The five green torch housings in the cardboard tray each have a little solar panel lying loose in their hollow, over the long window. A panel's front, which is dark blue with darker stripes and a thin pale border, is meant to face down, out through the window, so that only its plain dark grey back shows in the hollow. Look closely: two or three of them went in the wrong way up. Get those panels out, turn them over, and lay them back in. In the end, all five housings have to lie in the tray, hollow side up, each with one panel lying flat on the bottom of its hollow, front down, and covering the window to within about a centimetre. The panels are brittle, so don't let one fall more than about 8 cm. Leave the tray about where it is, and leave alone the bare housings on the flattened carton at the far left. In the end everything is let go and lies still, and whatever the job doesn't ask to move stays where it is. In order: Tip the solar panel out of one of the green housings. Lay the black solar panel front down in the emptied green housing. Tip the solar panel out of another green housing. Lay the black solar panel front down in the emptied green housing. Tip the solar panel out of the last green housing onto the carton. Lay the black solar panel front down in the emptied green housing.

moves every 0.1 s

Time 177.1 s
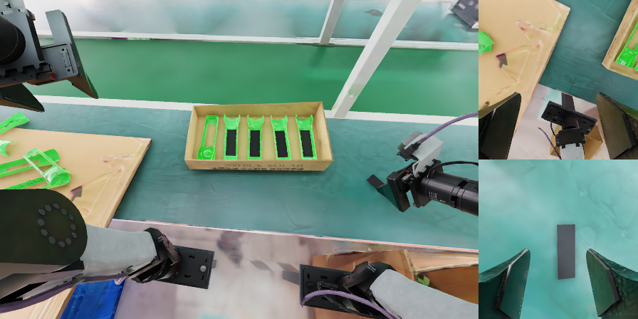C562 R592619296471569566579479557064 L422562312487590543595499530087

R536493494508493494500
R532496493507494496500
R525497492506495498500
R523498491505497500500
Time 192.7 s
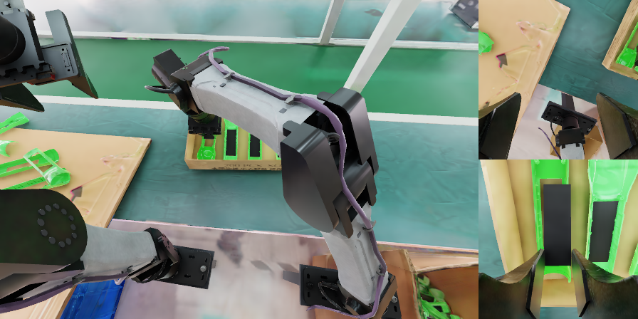C562 R475617334500587549600503495030 L422562312487590543595499530087

R497496511506502498500
R498495509505502498500
R499495507504502499500
R500494505503501500500
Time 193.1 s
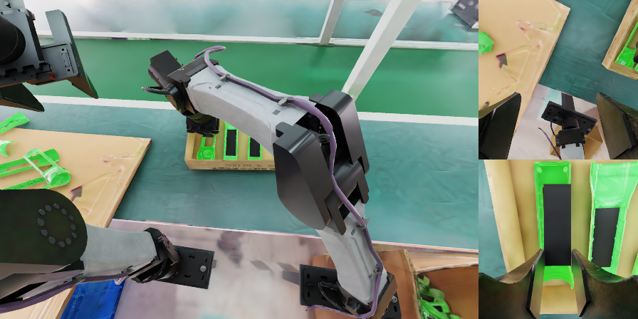C562 R474617336502586552600502494030 L422562312487590543595499530087

R501495503
R500496501
R500496501
R499496501
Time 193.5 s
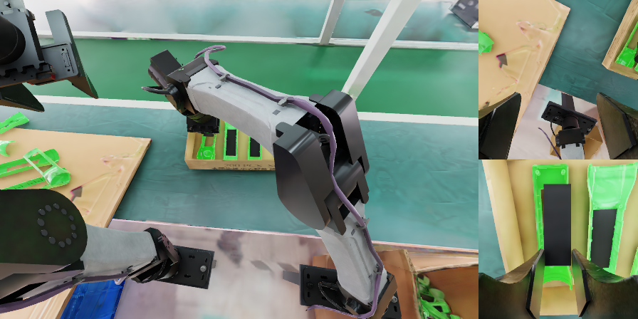C562 R474617336502585553600501494030 L422562312487590543595499530087

R499496501
R499497501
R499496501
R500497501
R499497500
R499497500
R499497500
R500497500
R500497500
R500497500
R500498499
R500498499
R500498499
R499498499
R497497499500498500500
R496497500500497499500
R494497500500496499500
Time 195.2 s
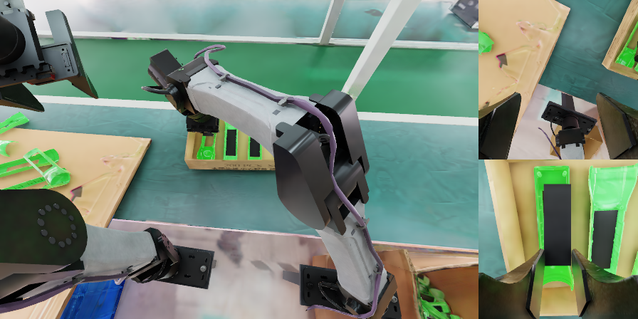C562 R474617336502585553600502494030 L422562312487590543595499530087

R494497500500497499500
R495498499
R496501498
R498502497
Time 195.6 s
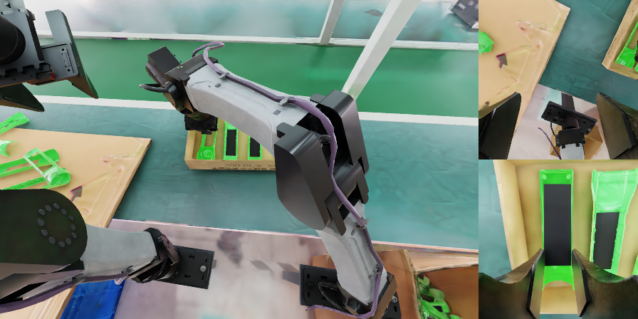C562 R473615337501584554600502495030 L422562312487590543595499530087

R498502498
R498502498
R499503498
R500507497
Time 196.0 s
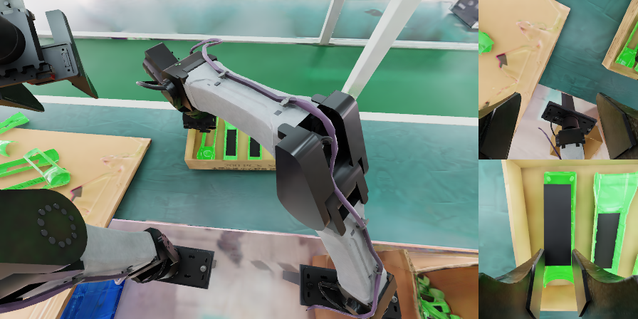C562 R472614337500584555600503496030 L422562312487590543595499530087

R502509497
R501509498
R501508499
R500508500
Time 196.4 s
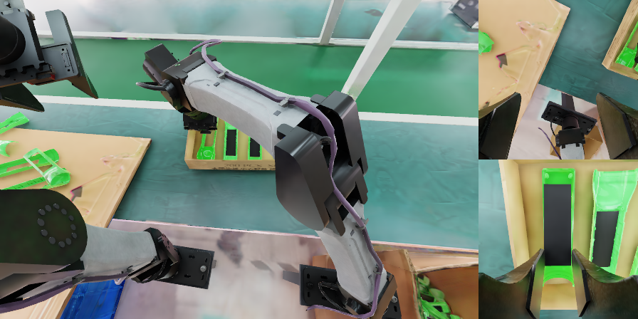C562 R473614336501584554600502496030 L422562312487590543595499530087

R500507500
R500504500
hold
hold
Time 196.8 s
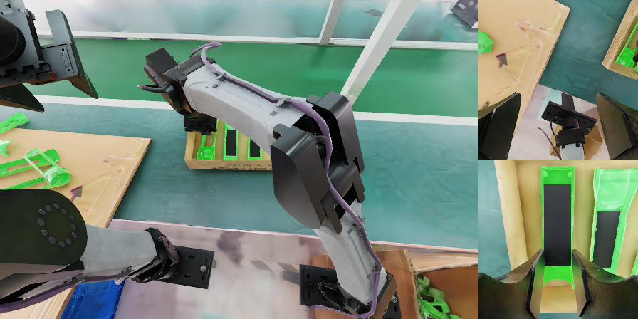C562 R473616336502585553600501496030 L422562312487590543595499530087

hold
R504501504500501501500
R508503507500502501500
R510504509500503501500
R508504507
R507504506
R505504505
R501503502
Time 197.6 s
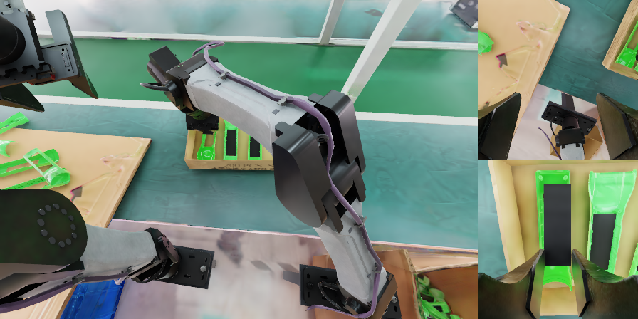C562 R474616337502585553600501495030 L422562312487590543595499530087

R499504500500500501500
R497504498500499501500
R495504497
R494503495499498501500
R493502495
R494502495
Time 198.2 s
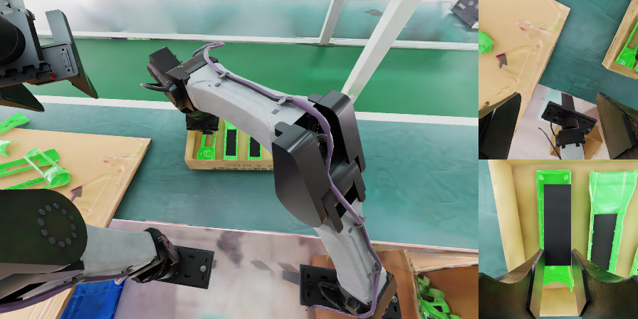C562 R474616337502585553600501495030 L422562312487590543595499530087

R494502496
R495502496
R496502497
R497502498
R497502497
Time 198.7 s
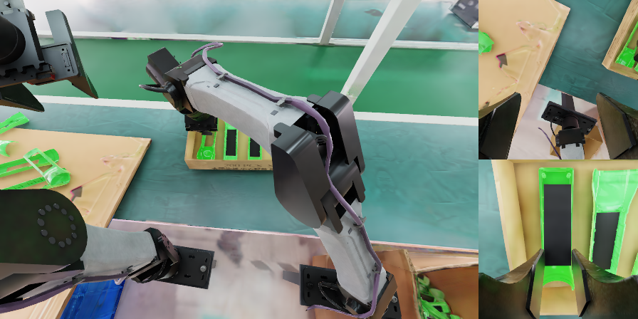C562 R473616337501585553600501496030 L422562312487590543595499530087

R497502498
R497502498
R499502499
hold
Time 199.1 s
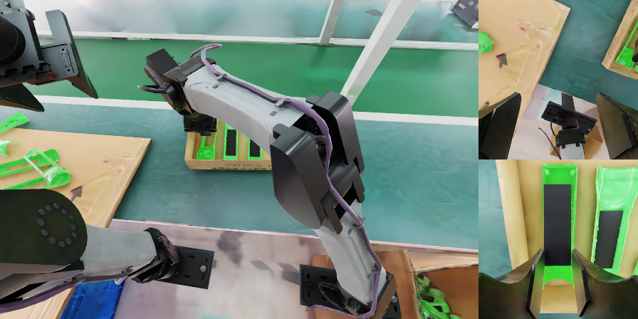C562 R472616336500585552600501497030 L422562312487590543595499530087

hold
hold
R501504500
R501506500
R501508500499500499500
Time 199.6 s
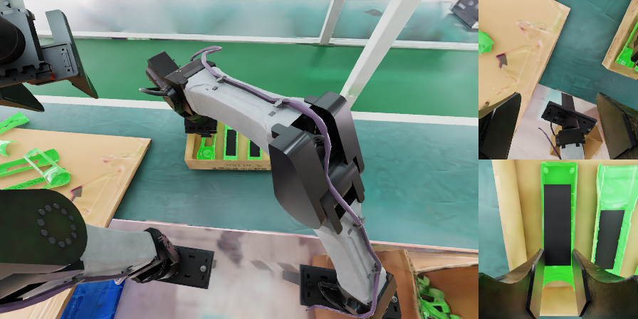C562 R472618336501585552600501497030 L422562312487590543595499530087

R500507501
R500507501499500499500
R500508501
R501509500499500498500
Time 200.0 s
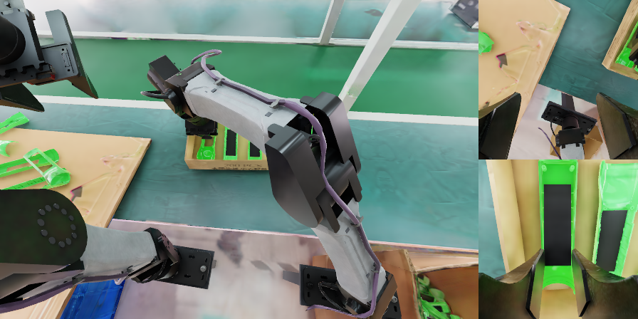C562 R472620336502586551600500497030 L422562312487590543595499530087

R501509501
R501509500498500498500
R501510500
R501510500
R501509500
R501509500
R502509500
R501509500
R501509500
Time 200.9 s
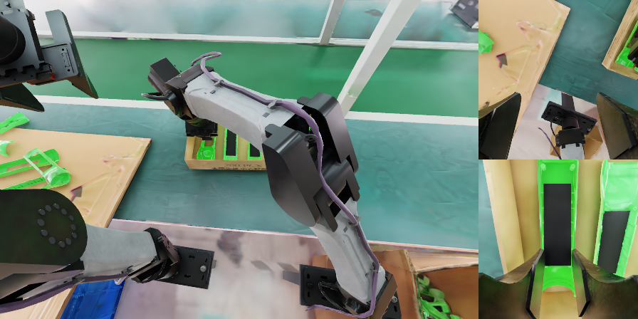C562 R472622336502586551600499497030 L422562312487590543595499530087

R501508500
R501506500
R501503500
hold
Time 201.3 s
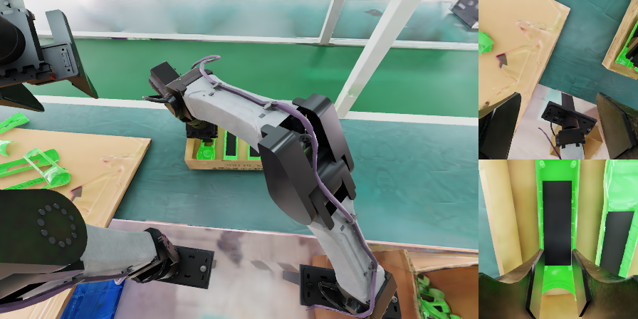C562 R472623336503587550600499497031 L422562312487590543595499530087

hold
R501499500500500499514
R501500500500500499511
R501500500500500499509
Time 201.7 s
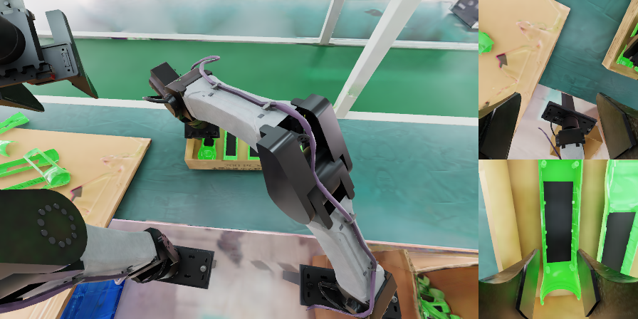C562 R472625336503587549600498497042 L422562312487590543595499530087

R502498499
R501493500
R501490500
R502480502503501503500
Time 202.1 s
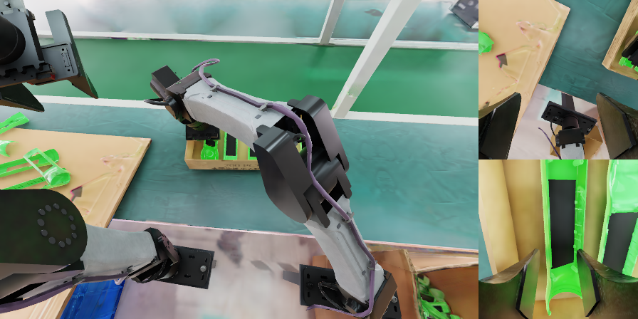C562 R472626335504587549600497497042 L422562312487590543595499530087

R503471503504501504500
R503453507508501507500
R504436510512502509500
R509422509518503510500
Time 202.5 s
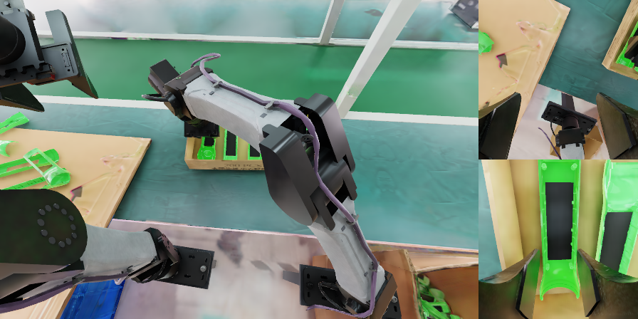C562 R472620336501586552600500497042 L422562312487590543595499530087

R514418508524503508500
R521427500529504504540
R522436496532504501540
R522447492532503498530
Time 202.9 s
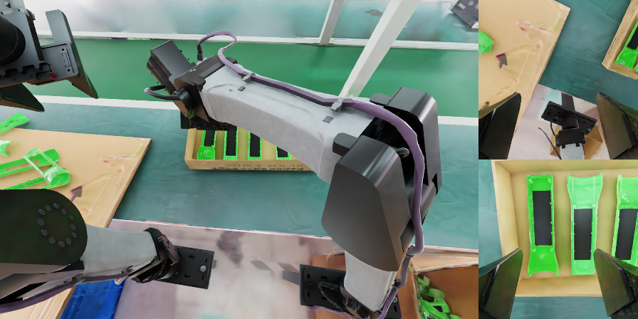C562 R480605332502574567600502495082 L422562312487590543595499530087

R516451492531502498507
R513454496528502500500
R512457499525502501500
R511460500522503501500
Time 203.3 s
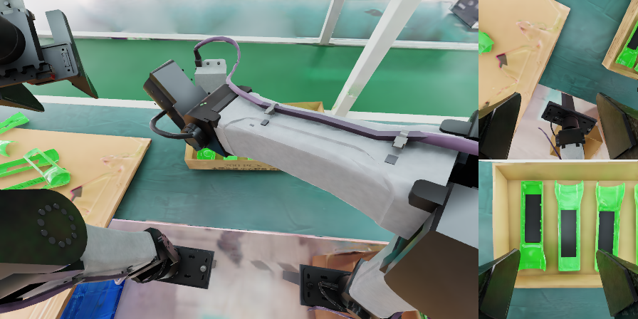C562 R484599327503561579600498498087 L422562312487590543595499530087

R510463500519502502500
R508466499517502502500
R508468499515502502500
R507471498513502503500
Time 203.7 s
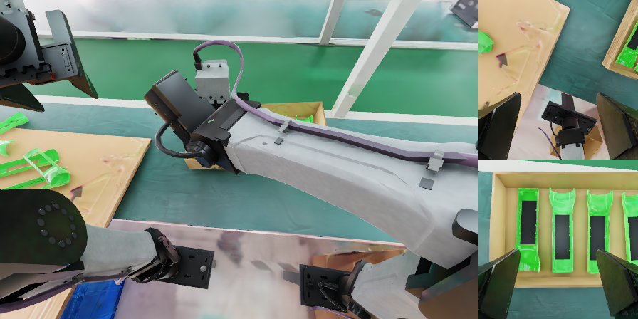C562 R486596326504554584600496498087 L422562312487590543595499530087

R507473497512502503500
R508475496511501503500
R507476497510501503500
R505476499509502503500
